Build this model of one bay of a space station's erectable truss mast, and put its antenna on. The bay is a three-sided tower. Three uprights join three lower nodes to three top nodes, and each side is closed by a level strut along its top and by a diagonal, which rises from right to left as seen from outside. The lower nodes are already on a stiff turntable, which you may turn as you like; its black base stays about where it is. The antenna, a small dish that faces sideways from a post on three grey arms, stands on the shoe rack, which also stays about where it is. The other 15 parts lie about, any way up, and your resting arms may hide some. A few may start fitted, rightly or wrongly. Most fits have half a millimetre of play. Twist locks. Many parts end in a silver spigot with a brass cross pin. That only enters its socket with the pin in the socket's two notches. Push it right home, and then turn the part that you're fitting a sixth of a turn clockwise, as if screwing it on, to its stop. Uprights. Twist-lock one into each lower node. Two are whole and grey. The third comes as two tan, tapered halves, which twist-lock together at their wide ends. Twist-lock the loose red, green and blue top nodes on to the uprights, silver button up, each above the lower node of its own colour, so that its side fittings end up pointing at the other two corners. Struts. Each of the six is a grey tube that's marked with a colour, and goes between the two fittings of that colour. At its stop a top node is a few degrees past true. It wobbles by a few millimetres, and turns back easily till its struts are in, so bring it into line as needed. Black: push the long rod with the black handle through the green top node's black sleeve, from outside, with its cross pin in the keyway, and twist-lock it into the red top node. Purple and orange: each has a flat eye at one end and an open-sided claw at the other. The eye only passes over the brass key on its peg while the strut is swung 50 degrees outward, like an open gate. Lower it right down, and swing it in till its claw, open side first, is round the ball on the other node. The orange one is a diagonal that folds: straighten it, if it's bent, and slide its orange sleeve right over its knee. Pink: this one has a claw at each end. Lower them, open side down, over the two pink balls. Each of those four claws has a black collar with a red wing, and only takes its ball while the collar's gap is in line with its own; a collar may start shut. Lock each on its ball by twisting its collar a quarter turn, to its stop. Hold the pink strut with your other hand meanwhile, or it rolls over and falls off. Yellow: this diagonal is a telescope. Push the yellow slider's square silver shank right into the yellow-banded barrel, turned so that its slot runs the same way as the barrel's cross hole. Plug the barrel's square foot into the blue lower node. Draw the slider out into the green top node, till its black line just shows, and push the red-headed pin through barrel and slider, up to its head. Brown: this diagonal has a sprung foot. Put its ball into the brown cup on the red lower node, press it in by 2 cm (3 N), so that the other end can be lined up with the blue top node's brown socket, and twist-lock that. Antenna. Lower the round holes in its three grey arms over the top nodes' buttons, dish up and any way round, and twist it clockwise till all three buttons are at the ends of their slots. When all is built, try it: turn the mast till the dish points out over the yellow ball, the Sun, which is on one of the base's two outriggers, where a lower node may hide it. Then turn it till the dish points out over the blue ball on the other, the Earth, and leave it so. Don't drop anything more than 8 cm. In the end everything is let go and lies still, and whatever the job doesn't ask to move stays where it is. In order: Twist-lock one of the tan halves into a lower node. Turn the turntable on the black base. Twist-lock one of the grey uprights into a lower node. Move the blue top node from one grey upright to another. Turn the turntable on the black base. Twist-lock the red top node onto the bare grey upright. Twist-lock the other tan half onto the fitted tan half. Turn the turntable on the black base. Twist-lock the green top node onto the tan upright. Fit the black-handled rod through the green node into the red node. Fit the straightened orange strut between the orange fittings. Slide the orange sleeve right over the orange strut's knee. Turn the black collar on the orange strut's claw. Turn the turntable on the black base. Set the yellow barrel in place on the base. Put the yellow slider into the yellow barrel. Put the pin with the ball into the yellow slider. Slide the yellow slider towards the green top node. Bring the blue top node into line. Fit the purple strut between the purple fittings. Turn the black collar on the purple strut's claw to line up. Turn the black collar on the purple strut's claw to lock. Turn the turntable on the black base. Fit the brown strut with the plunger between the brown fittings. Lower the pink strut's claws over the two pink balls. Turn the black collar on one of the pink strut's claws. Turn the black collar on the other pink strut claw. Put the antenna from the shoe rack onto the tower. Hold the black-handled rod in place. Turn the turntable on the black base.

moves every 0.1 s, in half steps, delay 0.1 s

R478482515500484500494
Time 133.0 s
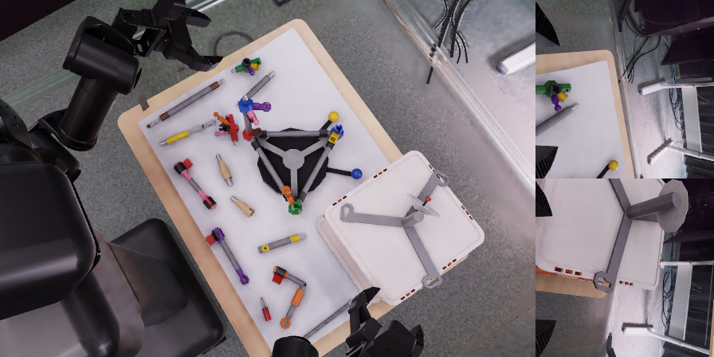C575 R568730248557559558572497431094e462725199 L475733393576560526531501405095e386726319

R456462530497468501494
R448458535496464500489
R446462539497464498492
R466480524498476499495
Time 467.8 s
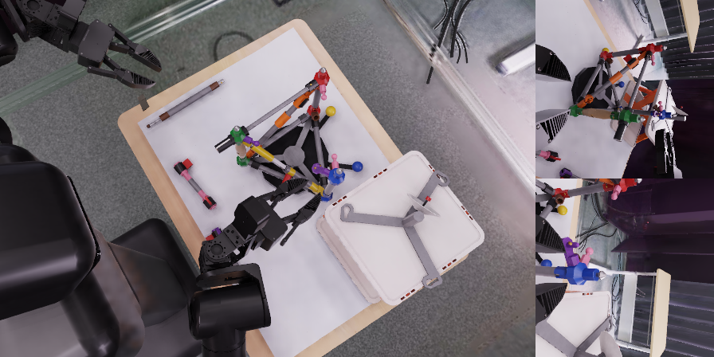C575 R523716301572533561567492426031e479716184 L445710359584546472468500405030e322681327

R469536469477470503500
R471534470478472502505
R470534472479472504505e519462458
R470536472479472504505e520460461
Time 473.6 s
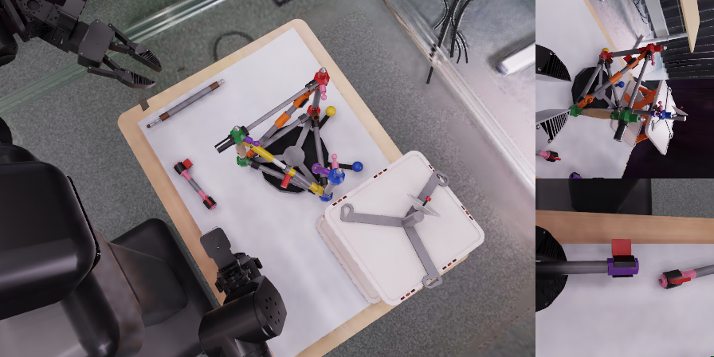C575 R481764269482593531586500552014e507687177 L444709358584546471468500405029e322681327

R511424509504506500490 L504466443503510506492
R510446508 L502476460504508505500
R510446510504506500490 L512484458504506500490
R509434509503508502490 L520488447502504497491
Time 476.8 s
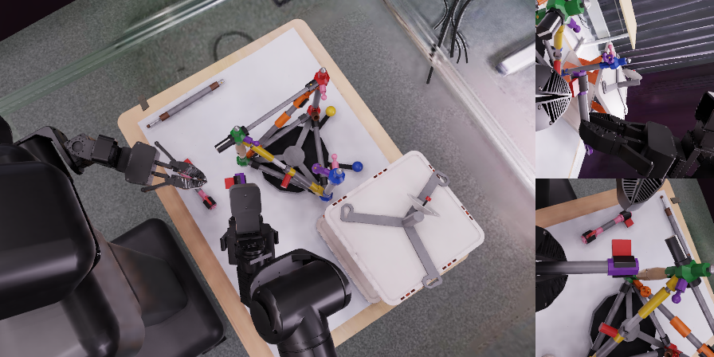C575 R489724289486585550599507515014e519670186 L471717305596514477475514404000e339700275

hold
L517508503502504497500
L517508503
L510504503
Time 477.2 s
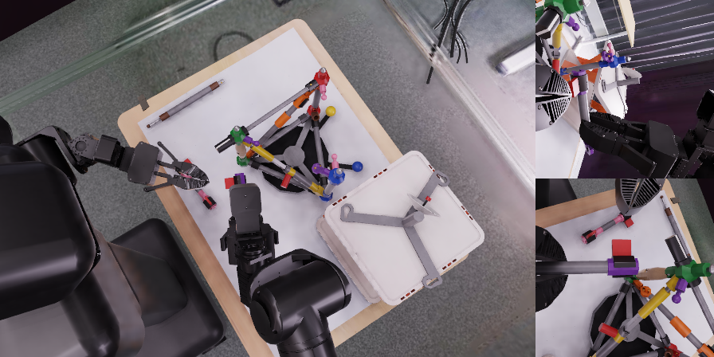C575 R489724289486585550599507514014e519670186 L472718305596513475473515405000e340702275

hold
hold
hold
L508494502500504500500
L508494502
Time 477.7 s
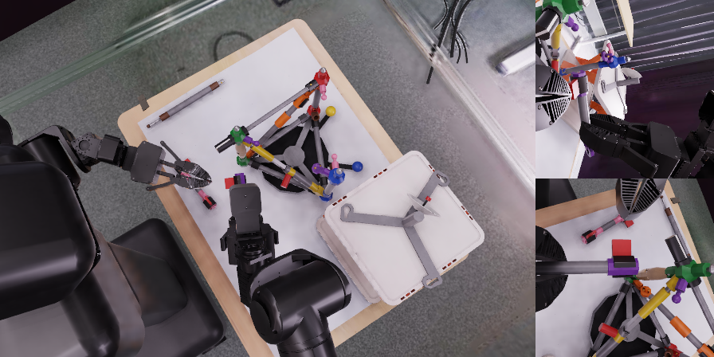C575 R489724289486585550599507514014e519670186 L473718305596513474473515405000e341703276

L505494503
hold
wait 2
R490528494
R480550487
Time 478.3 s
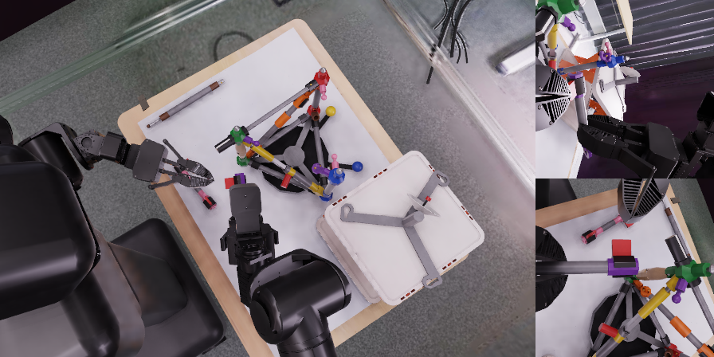C575 R489725289487585551599506514014e518670186 L474718306596513473472515405000e342705277

R471558482
R483534490
R484526491
R488526493
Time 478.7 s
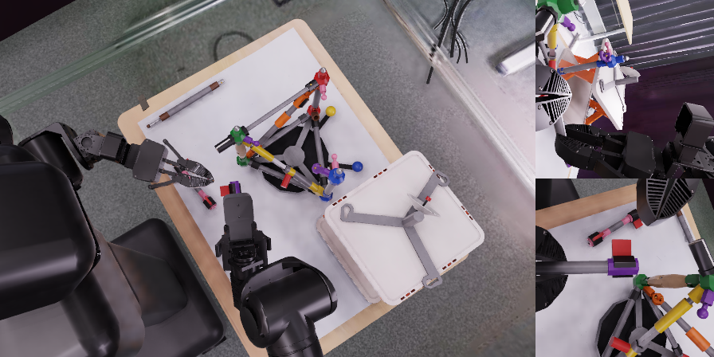C575 R486733287487585551599507514014e516674183 L474717305596513473472516405000e342705277

R485530489
R489524491
R490520494497500501490
R491516495
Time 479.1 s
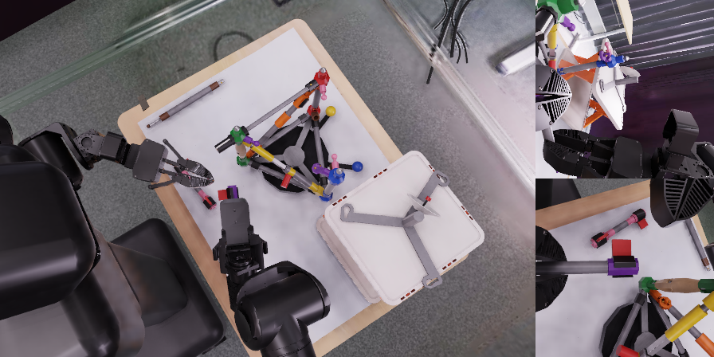C575 R484738286487585550599507514014e515676182 L474717305596513473472516405000e342705277

R493514496
R496514495
R495512497
R493512496
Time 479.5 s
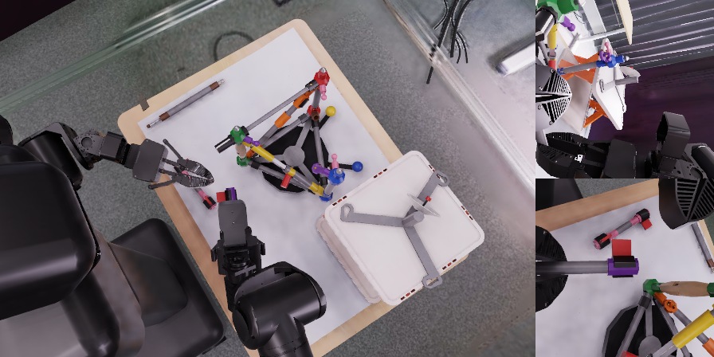C575 R483741285487586550599507514014e514678182 L474717305596513473472516405000e342705277

R495508497
R497504498
hold
hold
